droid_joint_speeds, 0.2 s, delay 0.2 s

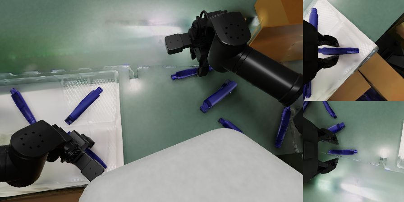R joints -54 -32 66 -84 29 38 85, 506 -194 73, 0 0 -100, 99 11 0, 59. L joints 84 119 35 -133 -17 32 -47, 255 242 21, 0 0 -100, -66 75 0, 34. Camera 144 21 869, 30 -4 -95, -13 -99 0

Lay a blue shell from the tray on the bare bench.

[0.00, 0.00, 0.00, 0.00, 0.00, 0.00, 0.00, 0.37, 0.20, 0.41, 0.38, -0.15, 0.30, 0.51, -0.09, 1.00]
